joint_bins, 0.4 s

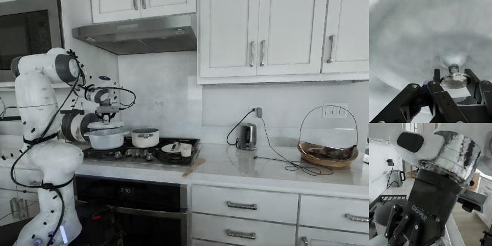R joints 37 -6 24 -121 26 144 -42, 281 574 233, 5 54 -84, -100 9 0, 34. Camera 79 -820 398, 52 84 -14, 85 -53 -1

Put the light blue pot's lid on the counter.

123 114 109 124 138 111 107 0
